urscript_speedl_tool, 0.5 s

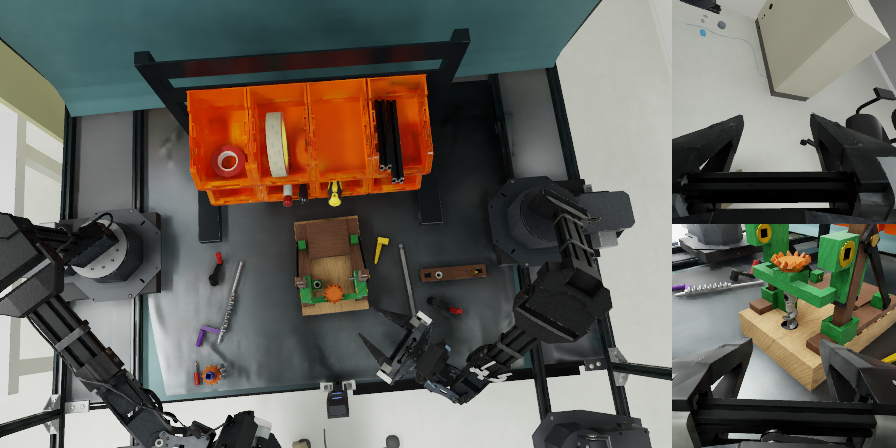R 72 958 6, -80 12 59, 59 2 81, 54. L -78 750 -241, 83 33 -45, -19 -59 -79, 55. Camera 1043, 0 98 22, 100 0 0

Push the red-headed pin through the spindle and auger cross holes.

speedl(in_tool([0.000, 0.000, 0.000, 0.00, 0.00, 0.00]), a=5) # right
rq_move(2) # right
speedl(in_tool([-0.130, -0.155, 0.016, 0.91, 0.08, -0.90]), a=5) # left
rq_move(1) # left
